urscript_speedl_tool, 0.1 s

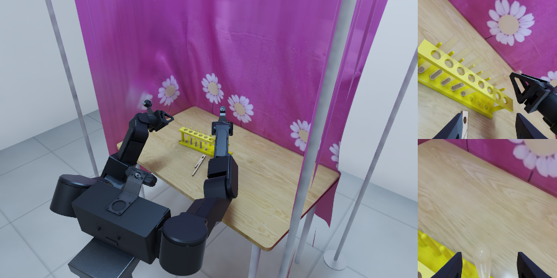R 68 808 1280, 5 49 87, 100 -1 -5, 44. L -187 720 1205, 67 36 65, 65 -70 -29, 43. Base. Camera 958, 0 56 83, 100 0 0

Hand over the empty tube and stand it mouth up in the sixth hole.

speedl(in_tool([0.009, 0.009, 0.016, 0.01, 0.05, -0.01]), a=5) # right
rq_move(144) # right
speedl(in_tool([0.002, -0.004, -0.009, -0.07, -0.04, -0.11]), a=5) # left
rq_move(142) # left
set_base([0.000, 0.000, 0.00])
